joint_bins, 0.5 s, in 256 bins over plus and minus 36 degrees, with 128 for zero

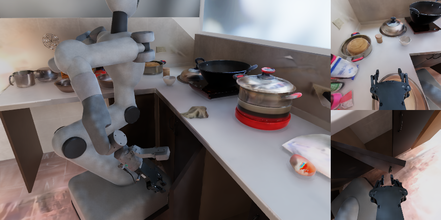R joints -86 0 39 -88 60 -5 31, -154 -543 -91, 51 -40 -76, -71 -70 -11, 25. L joints 60 34 -79 -125 -39 41 -61, 254 445 191, 76 -26 -60, -34 -94 -2, 70. Camera -516 -1011 501, 57 71 -42, 78 -63 0

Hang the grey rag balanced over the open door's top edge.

126 128 147 140 129 136 175 91 128 128 128 128 128 128 128 255
